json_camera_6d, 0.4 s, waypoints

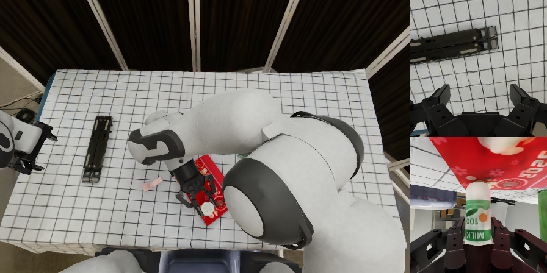R 4 223 730, 49 87 3, 85 -49 21, 36. L -482 52 705, 0 36 93, -22 91 -35, 85. Camera 838, 0 -37 -93
{"right": {"position": [0.004, 0.223, 0.730], "rotation": [-0.196, 0.083, 0.977, 0.848, -0.486, 0.211], "gripper": 0.036}, "left": {"position": [-0.482, 0.052, 0.705], "rotation": [0.976, 0.203, -0.076, -0.217, 0.912, -0.348], "gripper": 0.085}}

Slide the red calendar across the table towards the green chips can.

{"right": {"position": [0.000, 0.226, 0.729], "rotation": [-0.173, 0.072, 0.982, 0.861, -0.473, 0.186], "gripper": 0.000}, "left": {"position": [-0.480, 0.052, 0.703], "rotation": [0.973, 0.213, -0.086, -0.230, 0.907, -0.352], "gripper": 0.085}}
